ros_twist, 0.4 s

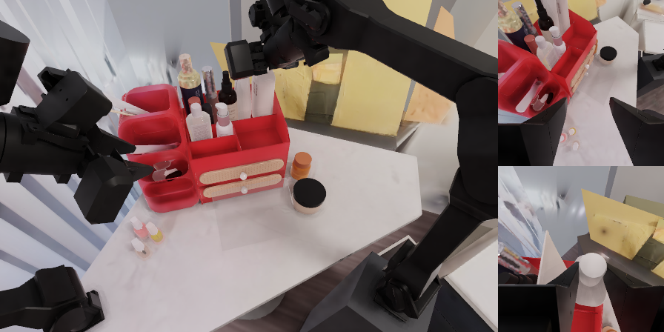R 409 -65 291, 73 24 -64, 31 -95 0, 21. L 139 139 301, 45 -54 -71, -78 -63 -1, 49. Camera -101 -10 571, 63 -3 -78, -5 -100 0

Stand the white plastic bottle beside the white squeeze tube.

right_twist: {linear: {x: 0.001, y: -0.001, z: 0.001}, angular: {x: 0.01, y: -0.01, z: 0.00}}
right_gripper: {position: 0.041}
left_twist: {linear: {x: 0.000, y: 0.000, z: 0.000}, angular: {x: 0.00, y: 0.00, z: 0.00}}
left_gripper: {position: 0.049}
